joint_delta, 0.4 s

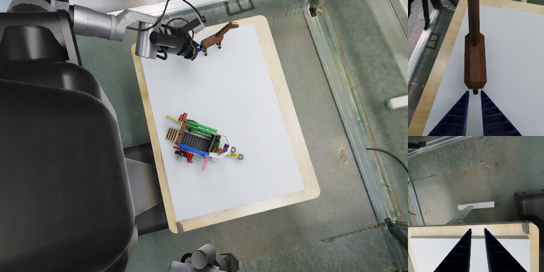R joints -13 -70 49 -138 -26 82 77, 201 -291 153, 18 -21 -96, -97 12 -21, 23. L joints 13 47 -15 -92 8 27 40, 315 451 60, 63 17 -76, 26 -97 0, 21. Camera 211 -50 995, 4 16 -99, 97 -24 0

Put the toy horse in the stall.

R500500500500500500500499 L492495495515497492502501
